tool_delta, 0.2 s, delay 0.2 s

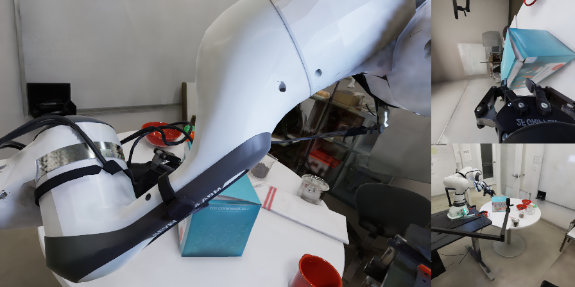R -7 329 482, 63 27 73, -18 96 -20, 55. Camera 504, 10 42 90, 97 -22 0

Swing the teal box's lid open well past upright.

R499498500502500499501
